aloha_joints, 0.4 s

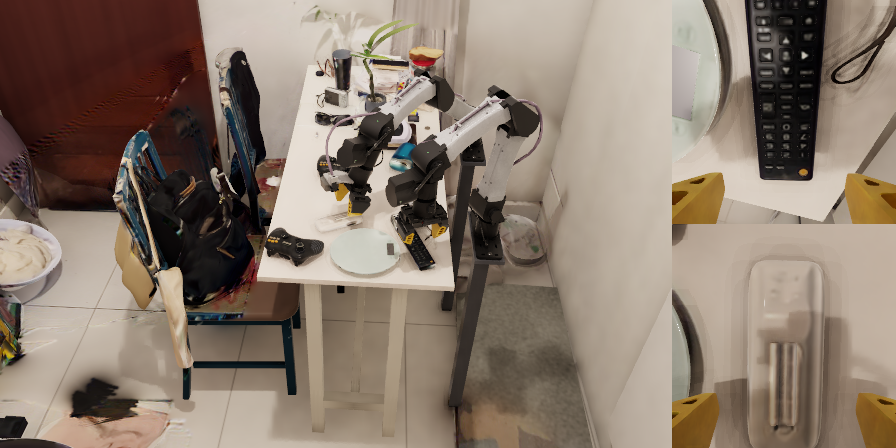R joints 49 143 130 -55 9 19, 394 186 67, 36 18 -92, 47 -88 0, 71. L joints 29 80 54 -66 0 99, 188 338 94, -1 0 -100, -94 -35 1, 63. Camera 316 1607 1203, 6 -76 -65, -100 -7 -1
[0.514, 1.388, 0.946, -1.145, 0.003, 1.729, 0.67, 0.853, 2.489, 2.267, -0.962, 0.155, 0.336, 0.75]

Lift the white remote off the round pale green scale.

[0.518, 1.400, 0.888, -1.071, 0.003, 1.731, 0.67, 0.857, 2.489, 2.217, -0.914, 0.155, 0.357, 0.75]
